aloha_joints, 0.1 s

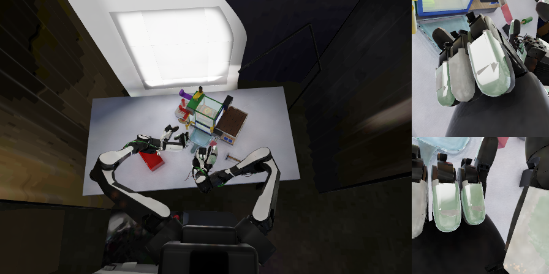R joints -34 -106 43 -70 -86 -106, 349 -16 114, 59 -78 -21, -26 -43 87, 33, tips 44 110 75, 49 54 77, 24 79 11, 36 79 -5, 51 78 -21. L joints 50 -59 76 74 -57 117, 452 148 100, 82 -29 -49, -45 -86 -25, 43, tips 20 -110 69, 21 -39 72, 16 -78 7, 32 -76 -5, 50 -74 -17. Camera 6 18 1191, 35 0 -94, 1 -100 1
[0.878, -1.031, 1.325, 1.284, -0.989, 2.048, 0.44, 0.020, -0.110, 0.069, 0.021, -0.039, 0.072, 0.016, -0.078, 0.007, 0.032, -0.076, -0.005, 0.050, -0.074, -0.017, -0.586, -1.853, 0.744, -1.230, -1.504, -1.854, 0.34, 0.044, 0.110, 0.075, 0.049, 0.054, 0.077, 0.024, 0.079, 0.011, 0.036, 0.079, -0.005, 0.051, 0.078, -0.021]

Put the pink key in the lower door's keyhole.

[0.866, -1.056, 1.341, 1.297, -0.969, 2.040, 0.41, 0.020, -0.110, 0.069, 0.021, -0.039, 0.072, 0.016, -0.078, 0.007, 0.032, -0.076, -0.005, 0.050, -0.074, -0.017, -0.599, -1.869, 0.794, -1.246, -1.458, -1.875, 0.42, 0.044, 0.111, 0.075, 0.049, 0.054, 0.077, 0.024, 0.079, 0.011, 0.036, 0.079, -0.005, 0.051, 0.078, -0.021]
